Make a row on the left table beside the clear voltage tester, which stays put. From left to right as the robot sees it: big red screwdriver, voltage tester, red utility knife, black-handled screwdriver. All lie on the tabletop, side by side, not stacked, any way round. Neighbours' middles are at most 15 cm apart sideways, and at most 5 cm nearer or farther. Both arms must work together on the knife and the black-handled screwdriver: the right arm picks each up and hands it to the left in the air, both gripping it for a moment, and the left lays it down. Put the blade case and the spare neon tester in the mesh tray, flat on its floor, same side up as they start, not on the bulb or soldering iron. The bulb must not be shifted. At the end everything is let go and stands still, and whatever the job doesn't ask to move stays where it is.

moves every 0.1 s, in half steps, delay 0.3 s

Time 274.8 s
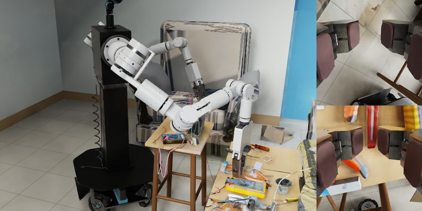C520 R596730629496600495443494418025e527639604 L575701830531590469519462409040e464628873 E500539

hold
R500500500500500500507
hold
hold
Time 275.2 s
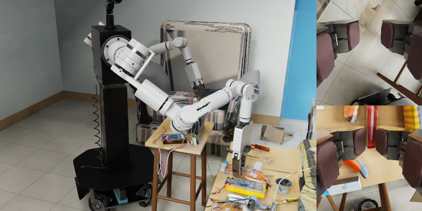C520 R596730629496600495443494418035e527639604 L575701830531590469519462409040e464628873 E500539

R500502500500500500506
hold
hold
R500500500500500500505
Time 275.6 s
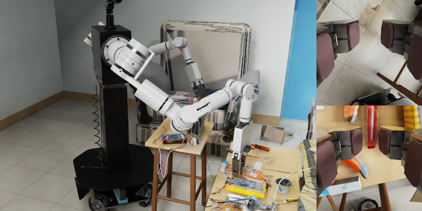C520 R596730629496600496443494418035e527639604 L575701830531590469519462409040e464628873 E500539

hold
hold
hold
hold
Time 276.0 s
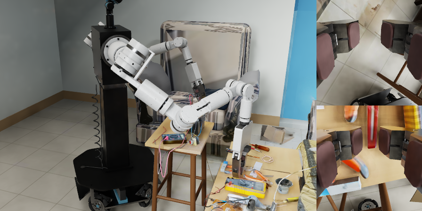C520 R596730629496600496443494418026e527639604 L575701830531590469519462409040e464628873 E500539

hold
hold
hold
hold
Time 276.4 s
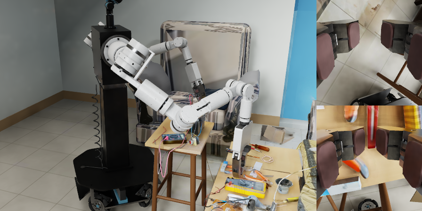C520 R596730630496600496443494418032e527639604 L575701830531590469519462409040e464628873 E500539

hold
hold
hold
hold
